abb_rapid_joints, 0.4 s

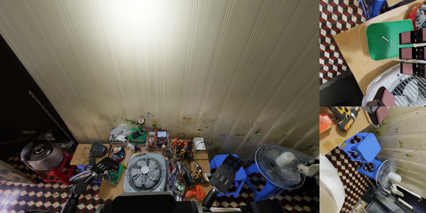R joints 95 -78 -132 -109 -91 86 63, 350 -470 397, 93 2 -37, 1 -100 -2, 117, tips -37 85 167, 68 210 227, 65 238 202, 64 257 170. L joints 76 67 104 79 102 29 48, 444 336 193, -11 -92 -39, -77 -17 62, 64, tips -24 -97 159, -19 -162 173, -25 -183 148, -27 -202 121. Camera -48 -41 1521, 69 -2 -73, -4 -100 -1
T_ROB_R: MoveAbsJ [94.7,-78.4,-132.2,-109.4,-90.6,86.1,63.5], vmax, fine, tool0;
T_ROB_R: g_MoveTo 117.0;
T_ROB_R: Set_thumb [-37.1,84.5,166.8];
T_ROB_R: Set_index [68.3,210.3,226.8];
T_ROB_R: Set_middle [65.4,238.3,202.3];
T_ROB_R: Set_ring [63.7,257.2,169.7];
T_ROB_L: MoveAbsJ [75.9,67.5,103.8,79.1,102.0,29.4,48.3], vmax, fine, tool0;
T_ROB_L: g_MoveTo 64.3;
T_ROB_L: Set_thumb [-24.5,-97.1,159.1];
T_ROB_L: Set_index [-18.6,-161.9,173.2];
T_ROB_L: Set_middle [-24.7,-183.0,148.1];
T_ROB_L: Set_ring [-27.2,-202.0,120.8];

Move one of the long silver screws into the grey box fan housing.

T_ROB_R: Set_thumb [-37.4,84.5,166.8];
T_ROB_R: Set_index [67.8,210.2,226.8];
T_ROB_R: Set_middle [64.9,238.2,202.2];
T_ROB_R: Set_ring [63.5,257.1,169.7];
T_ROB_L: MoveAbsJ [80.3,69.5,102.9,74.6,70.8,18.9,77.9], vmax, fine, tool0;
T_ROB_L: g_MoveTo 63.3;
T_ROB_L: Set_thumb [-24.6,-97.0,159.2];
T_ROB_L: Set_index [-18.4,-162.1,173.3];
T_ROB_L: Set_middle [-24.3,-183.3,148.2];
T_ROB_L: Set_ring [-27.3,-201.9,120.7];
